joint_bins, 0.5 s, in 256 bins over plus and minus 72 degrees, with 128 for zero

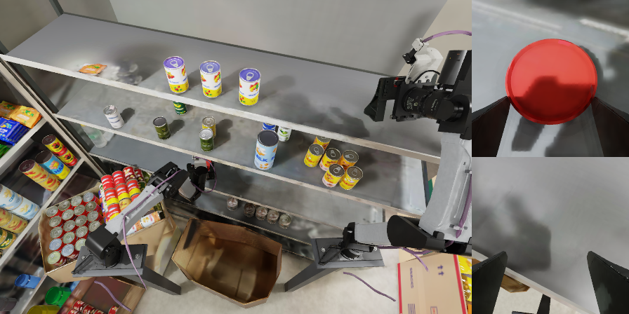R joints -11 74 117 -78 -15 -9, 264 -411 735, 83 10 -55, 11 -99 -2, 85. L joints -35 188 105 59 -32 -14, 507 148 40, 94 -1 -35, 0 -100 1, 86. Camera -187 -7 1199, 55 -2 -83, -3 -100 0

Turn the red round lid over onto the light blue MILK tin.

151 120 125 123 129 132 233 100 118 85 153 101 134 235
